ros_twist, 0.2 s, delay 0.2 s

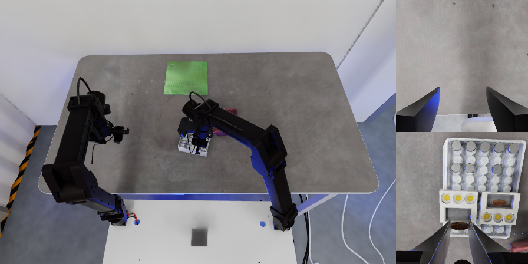R 295 7 71, 1 13 -99, 98 -20 -1, 20. L 249 342 149, 0 0 -100, 1 -100 0, 51. Camera -158 -19 968, 49 3 -87, 3 -100 -2

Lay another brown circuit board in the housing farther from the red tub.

right_twist: {linear: {x: 0.003, y: 0.002, z: -0.035}, angular: {x: 0.00, y: -0.01, z: -0.02}}
right_gripper: {position: 0.015}
left_twist: {linear: {x: 0.000, y: 0.000, z: 0.000}, angular: {x: 0.00, y: 0.00, z: 0.00}}
left_gripper: {position: 0.050}
